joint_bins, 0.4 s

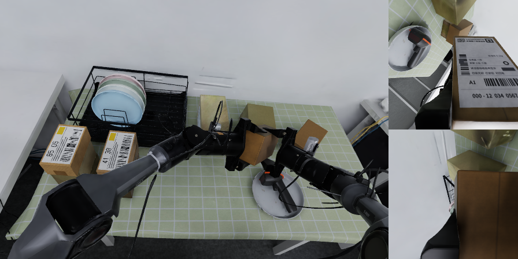R joints -27 81 -33 92 47 -10, 349 -300 227, 81 40 -42, -53 21 -82, 78. L joints -49 129 -110 -71 27 -41, 328 -264 250, 17 -91 -37, 53 -23 81, 79. Camera 0 4 765, 60 -16 -79, -12 -99 11

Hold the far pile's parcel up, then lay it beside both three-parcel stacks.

129 127 129 130 126 128 254 128 128 127 128 128 128 100
